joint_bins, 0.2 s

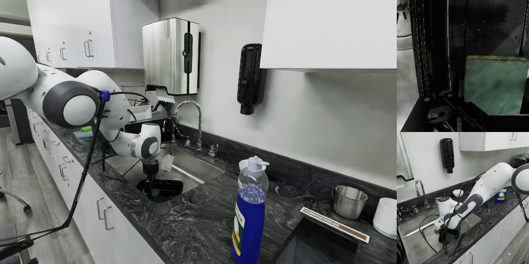R joints 11 74 15 -68 -20 138 -105, 666 276 -125, -2 2 -100, -70 -71 0, 79. Camera 231 -472 437, 68 68 -28, 72 -70 3

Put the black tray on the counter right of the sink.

125 119 129 116 128 133 128 230
